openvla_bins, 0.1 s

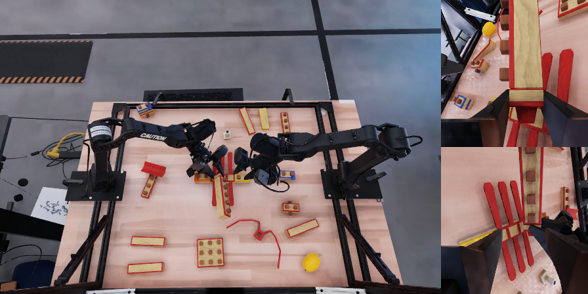R 74 97 923, -64 47 61, -77 -46 -45, 45. L -6 109 983, 60 78 17, -76 50 42, 31. Camera 1024, 0 -42 -91

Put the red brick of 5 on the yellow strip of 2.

128 128 128 128 128 128 139 132 127 129 130 136 128 0
